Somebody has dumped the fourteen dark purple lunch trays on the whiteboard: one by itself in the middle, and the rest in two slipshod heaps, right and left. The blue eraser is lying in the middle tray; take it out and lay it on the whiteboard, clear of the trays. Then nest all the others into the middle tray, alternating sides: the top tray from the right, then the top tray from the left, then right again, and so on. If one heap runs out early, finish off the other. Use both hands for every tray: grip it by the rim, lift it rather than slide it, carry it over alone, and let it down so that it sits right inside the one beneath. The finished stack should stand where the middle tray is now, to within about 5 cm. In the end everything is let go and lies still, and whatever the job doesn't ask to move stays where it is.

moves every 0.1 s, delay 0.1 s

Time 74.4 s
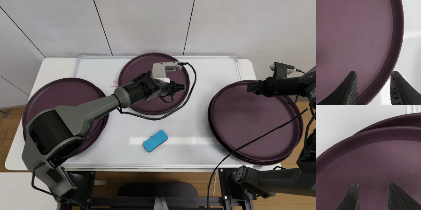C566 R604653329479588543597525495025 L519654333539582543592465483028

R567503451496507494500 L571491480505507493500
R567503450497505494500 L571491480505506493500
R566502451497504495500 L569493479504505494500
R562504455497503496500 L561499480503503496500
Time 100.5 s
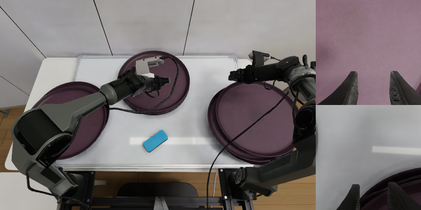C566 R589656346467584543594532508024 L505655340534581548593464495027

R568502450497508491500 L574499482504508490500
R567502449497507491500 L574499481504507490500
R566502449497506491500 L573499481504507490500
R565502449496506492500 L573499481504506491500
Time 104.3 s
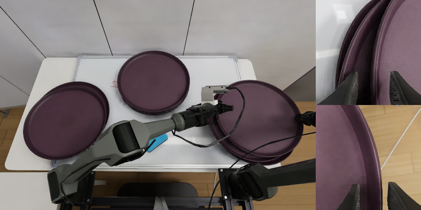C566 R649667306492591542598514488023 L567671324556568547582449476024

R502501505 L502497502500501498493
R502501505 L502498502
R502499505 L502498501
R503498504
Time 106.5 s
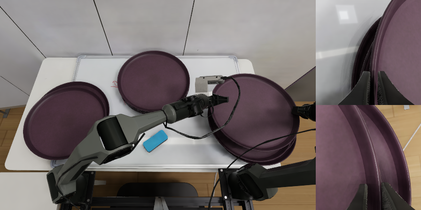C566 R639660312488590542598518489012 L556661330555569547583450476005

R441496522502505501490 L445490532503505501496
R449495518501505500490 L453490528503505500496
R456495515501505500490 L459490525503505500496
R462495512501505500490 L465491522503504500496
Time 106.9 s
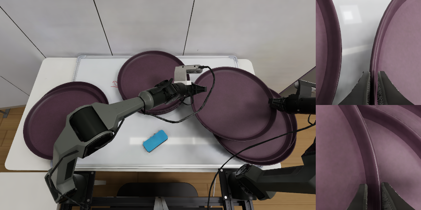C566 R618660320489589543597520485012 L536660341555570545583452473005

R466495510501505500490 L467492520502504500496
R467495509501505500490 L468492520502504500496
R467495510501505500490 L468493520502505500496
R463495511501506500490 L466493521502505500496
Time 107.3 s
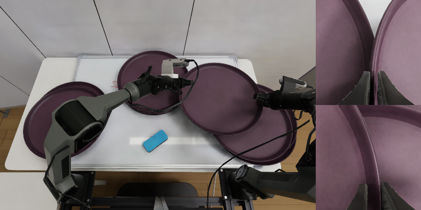C566 R607660323490589544596520482012 L526660347557570543582452470005

R459496512501506500490 L462493522502506500496
R456496513502507500490 L460493524502507500496
R455495514502507500490 L459493524502507500496
R457494514502507500490 L461492523502507500496
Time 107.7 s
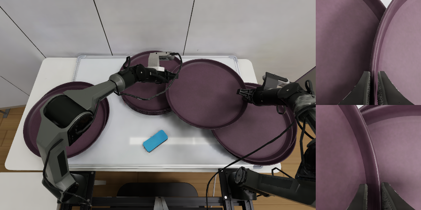C566 R592660327492590544595520477012 L513660355558570541581452466005

R459493514502507500490 L463491523502507500496
R461493515503507500490 L465490524502507500496
R462492516503506500490 L466490524503506499496
R460493519503506500490 L464491525503506499496
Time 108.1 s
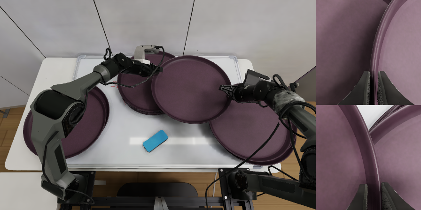C566 R577660331494590543594520472012 L499660363560571537580453462005

R457494520503505500490 L462492525502506499496
R451494522502506500490 L456492528502506499496
R446494523502505500490 L451492529502506499496
R444494524502505500490 L448493529502506499496
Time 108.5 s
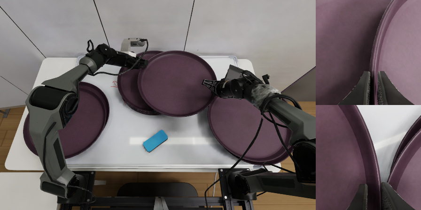C566 R560660337496590544593520468012 L484660372562571535578453459005

R443495524501505500490 L447493528502506499496
R453501521501504500490 L455499523502505499496
R462506518501504500490 L464504518502504499496
R479516512500503499490 L478512511502503499496
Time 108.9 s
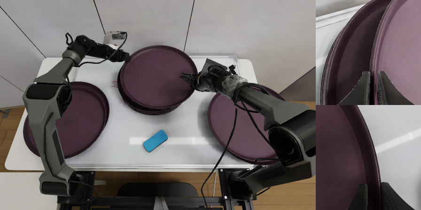C566 R540661344497589545592521466011 L465661382563570533576452457005

R492523507500503499490 L490519506502503499496
R500522505500503499490 L499518503502503499496
R503519504 L503514502503502499496
R505511503 L504505501503502499496
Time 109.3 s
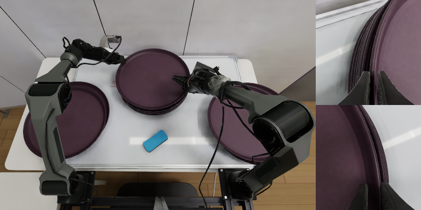C566 R535669346497590544592520466011 L460669384563571532576452457005

R506504502501503499490 L505498501503502499496
R506499502501503499490 L505493501503503499496
R507498501501503499490 L505493500502503499496
R507498501500503499490 L505493500502502499496
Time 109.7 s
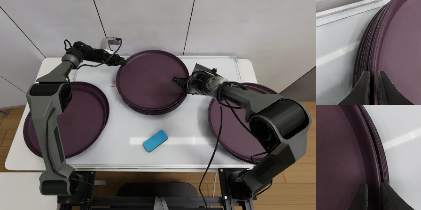C566 R535671346497589545592520466011 L459671384563571533576452457005

R507498502500503499490 L506493500502502499496
R506498501 L505493500502502499496
R505498501 L505494499
R504498501 L504495499
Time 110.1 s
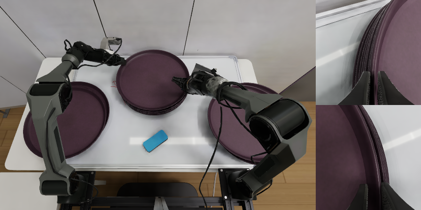C566 R535671346498589546592520466011 L460671384563570533576452456005

R504498501 L504495499
R503499500 L503496499
R503499500 L503496499
R503499500 L502497500
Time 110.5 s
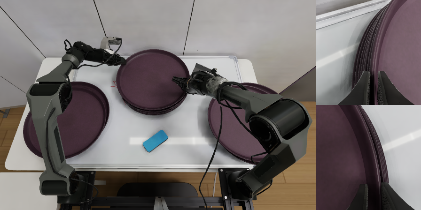C566 R535671346498589546592520465011 L460671385563570533576452456005

R502500500 L502497500
L501497500
L501497500
L501498500
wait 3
R501501500500500501520 L500499499500501500520
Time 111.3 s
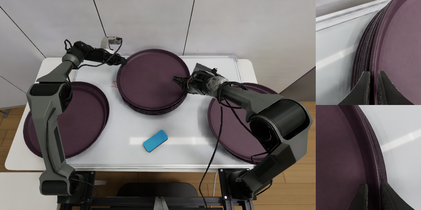C566 R535670346498589546592520465011 L460670385563570534576453455005

R501501500500500500520 L500499499500501500520
R499500500500499500514 L499501499499500500513
R493500499501495500500 L497509498497499500500
R491499500502494500500 L495514498496498500500
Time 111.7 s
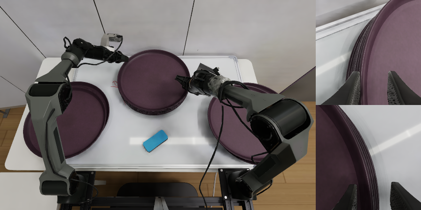C566 R538671346501590544589519459029 L462666385564568535575455452024

R493499500501495500500 L496513498496498500500
R494500500501496500500 L496512498496499500500
R495500499 L496510498497499500500
R496500499 L497506498
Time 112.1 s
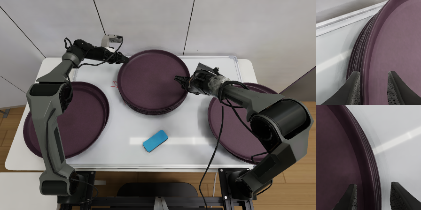C566 R537670347500589545591520463029 L462669385564569533575453453024

R499501499 L498502499
hold
hold
hold
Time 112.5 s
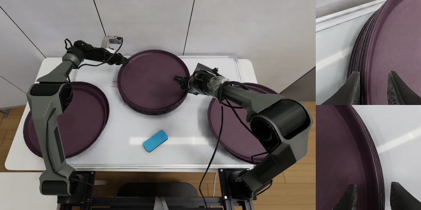C566 R537670347499589546591520463029 L461669385564569533575453454024

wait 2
R500492499 L497490499
R500484497 L495481497
R494477493 L485474491
R487473490 L477468485
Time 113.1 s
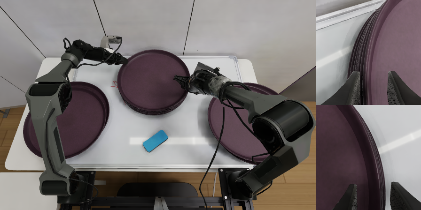C566 R536668346498589546591521464029 L460668384564570532575453454024

R468478486500499500500 L460476473500498502500
R453485483500497501500 L448485464499497503500
R440492481500496503500 L438494457499495506500
R437496482501494502500 L434498454499494507500
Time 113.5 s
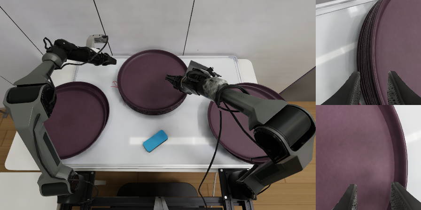C566 R525660341495588547592522468029 L446661375561572533578453458024

R436500482502492502500 L433499454498493509505
R436502483502490501500 L433499456498492510505
R436502483503489502500 L432499456498490511500
R436501484503488502500 L432500455497489512500
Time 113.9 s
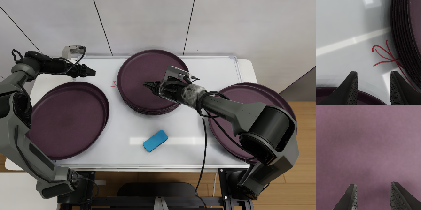C566 R502659335486586548594527479029 L424660358552578535585458468028

R436501484504488503500 L431500455497489513500
R434500484504487503500 L430500455497488513500
R433499484505487504500 L430500455497488513500
R432499484505487504500 L430500455497489513500
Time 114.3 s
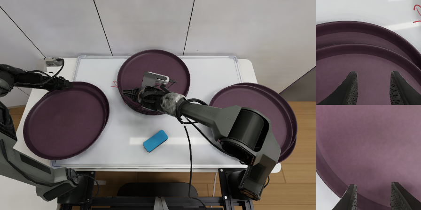C566 R481660329476584549595531494029 L401660341538585536593467482028

R432499484505487504500 L430499455497490512500
R432500484504488503500 L430499455497491512500
R435508484504490502500 L432502454497493510500
R440516484503492501500 L434504454497494509500
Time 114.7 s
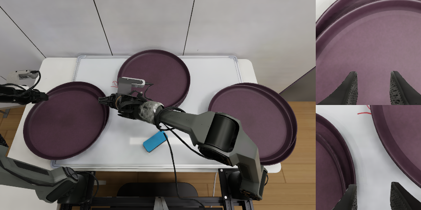C566 R457659323464579549593536510029 L377660326522590537598478496028

R457530487501495500500 L445513461498497506500
R472540492500496499500 L454522468499499504500
R487538497 L471527481
R493530501 L482527492
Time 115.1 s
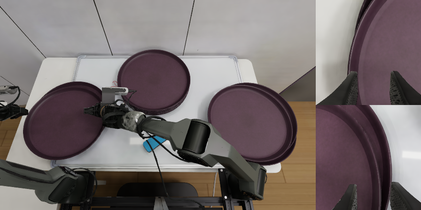C566 R444669318460579547592536517029 L360665312515593535599483503028

R496516502 L491517500
R498508502 L496509502
R499504501 L498504503
R500504501 L498502503
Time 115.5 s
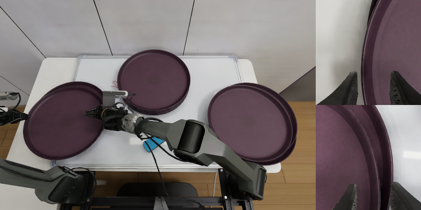C566 R443674319459578547591537517029 L357670310514593535599484501028

R500504501 L498502502
R500504501 L499502502
R500503500 L499502502
L499501501
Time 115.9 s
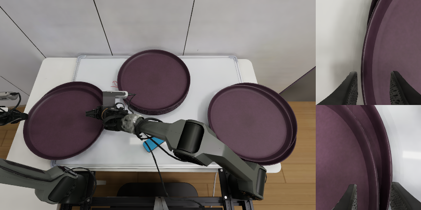C566 R443675319460579547592536517029 L357670311514593535599484501028

hold
hold
hold
R498505502 L500506502
R496509503 L500512503
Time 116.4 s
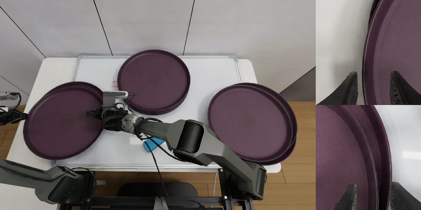C566 R443675319460579547592536517029 L357670311514592535599485501028

R495511504 L499514503
R496507504 L500510502
R497504504 L501508502
R497503505 L501507503
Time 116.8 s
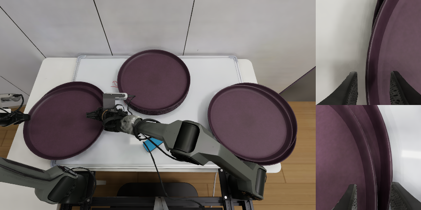C566 R442679319460579547592536517029 L356674311514592535599484502028

R497504505 L501508503
R498505505 L502508503
R498505505 L502508503
R498502505 L502505503
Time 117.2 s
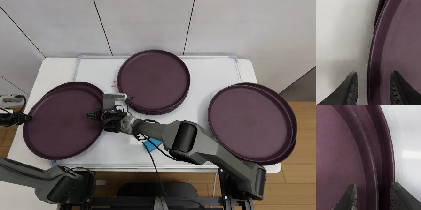C566 R441681319460579547592536518029 L356677311514592535599484502028

R499503504 L502503502
R500503503501501500486 L502501502500500500491
R502502502501501500486 L502500502500500500491
R502501503500501500493 L501500501500500500495
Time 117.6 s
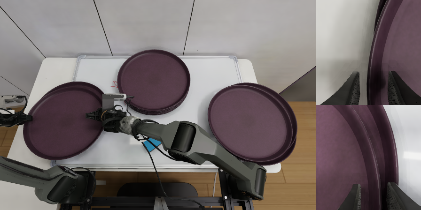C566 R440682320459578547591537518020 L356678312514592536599485502022

R502500503 L501500501
R501500502 L501500501
hold
R501499501500500500484 L501500501500500500481
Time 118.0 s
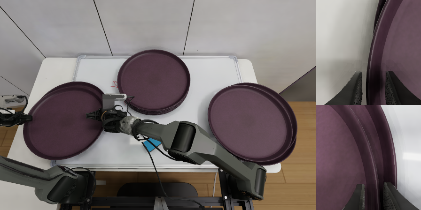C566 R440682320460578548591536518016 L356678312514592536599485502020

R500499501500500500484 L500500500500500500481
R500500500500500500493 L500499500500501500490
R500499500500500500493 L500499500500502501490
R500499500500500500493 L500499500500502501490
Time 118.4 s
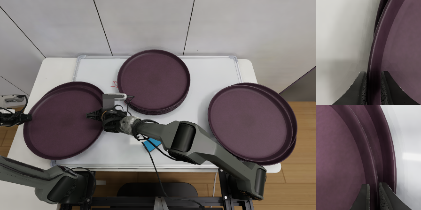C566 R440682320460578548591536518008 L356678312514592536599484503011

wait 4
R500493500 L500493500
R500486500 L500486500
R501471500 L500473500501501500490
R502458500502501499493 L500461500502501500490
R502447501504500498493 L501455501504501499490
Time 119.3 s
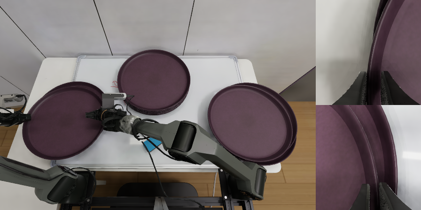C566 R440679320460579547592536518008 L356676312514593535599484504011

R504445501505501498493 L502454501505501498490
R512454504504501498493 L510463503504502498490
R520462508503501498493 L518469507504502498490
R532474515503500499493 L531477515503501499490
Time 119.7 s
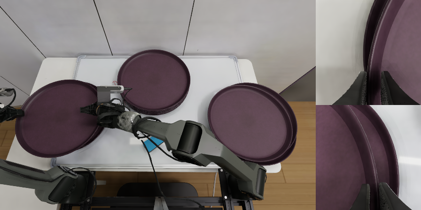C566 R442666321462578550592533520008 L358665313516591539598481503011

R543483523 L542483522
R553490530 L552488529
R558493535 L557491532
R560494537503499500493 L560492533503499501490
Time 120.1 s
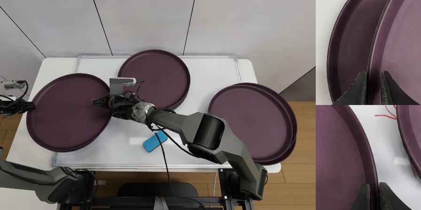C566 R456662327463578550593532519008 L372662320517590539598480502011

R560494536503499500493 L560492532503498501490
R560494536 L560492531
R560495535502499500493 L560492531
R559495533 L559492530502499500490
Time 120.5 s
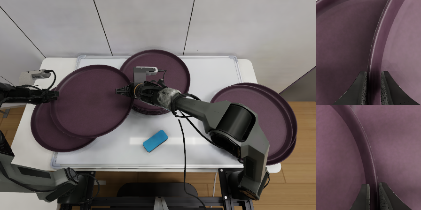C566 R476661339463578551593531521008 L392661331517590540598480503011

R558495533502499500493 L559492529
R555495531 L556492527
R552496530 L553492526501499500490
R550496528 L551492526
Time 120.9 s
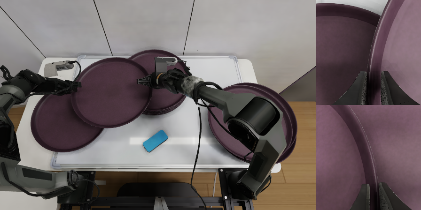C566 R495661350462578550593531522008 L412661340517590541598480504011

R550497528502500500493 L550493526
R552496529 L552493527
R554496530 L554492528502500500490
R557495531 L557492529
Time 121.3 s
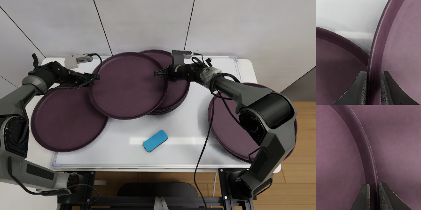C566 R512661359462578550592531522008 L429661348516590540598480505011

R558495531502500500493 L559492530
R551498529 L552495528
R543502525 L544498524502499500490
R528510518 L529506517
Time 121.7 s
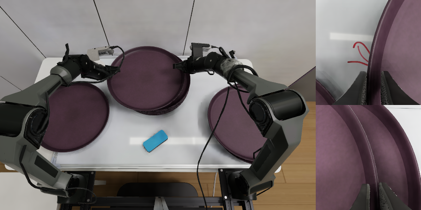C566 R531662368462578550592531522008 L447661358517590540598479505011

R517515512 L518512512
R508516508 L508513508
R503514506 L503512507
R501506505 L501505506503500500490
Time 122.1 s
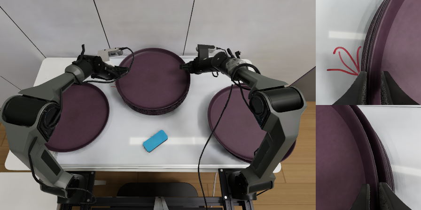C566 R537668370461578549592532523008 L453667360516591539598480506011

R500500505 L501500506503500500490
R500496504 L501496505503500500490
R500495504 L501495505503500500490
R500495504 L501495505503500500490
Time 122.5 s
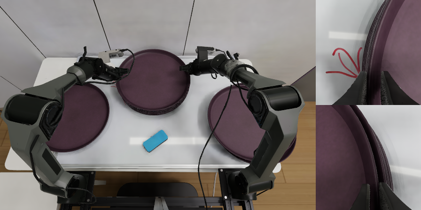C566 R537670371461578549592532523008 L453669360516590540598480506011

R500496504 L501495505
R501496503 L501495504
R501496503 L501495503
R501497502 L501496502
R501497502 L500497502
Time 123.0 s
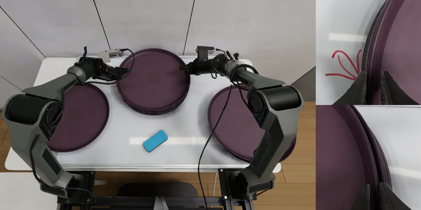C566 R537670371461577550592532523008 L454669361516590541598480506011

R501498502 L500497501
R500498501 L500497501
R500498501 L500497501
L500498500
L500498500
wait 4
R500500500500500499520 L500499500500500500520
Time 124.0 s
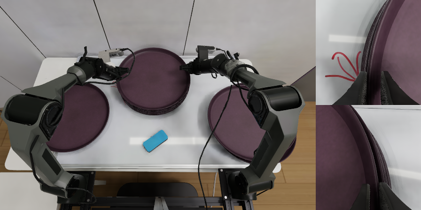C566 R537669372461577550592531523008 L454669361516590541598480506011

R500500500500500499520 L500500500500500500520
R500500500500500499514 L499500500500500500514
R498505495498498499500 L498505499
R497507494497497499500 L498506499498498499500
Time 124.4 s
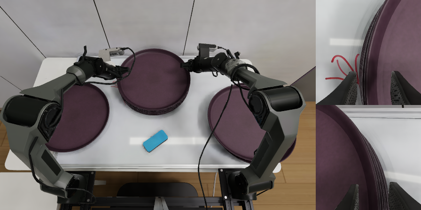C566 R538667374463576553593531521026 L454667362516589543598481503029

R497506494497498500500 L498506499498498499500
R497506495497498500500 L498505499
R497505496 L499505499
R498504497 L499504499
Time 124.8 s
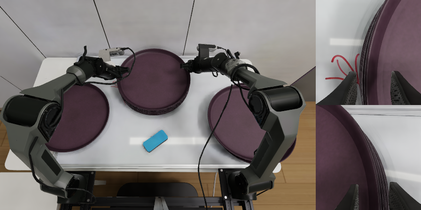C566 R538668373462577552593531522026 L454667362516589543598481503029

R499503498 L500503499
R499503499 L500502499
R499502500
hold
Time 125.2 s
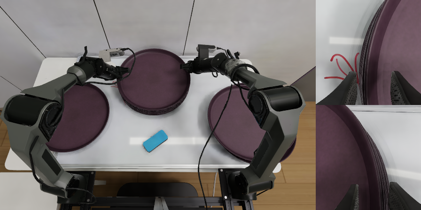C566 R538669372462577551592531522026 L454668361516589542598480503029

hold
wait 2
R502491498 L499492498
R504482496 L499484496
R511475490 L505476492
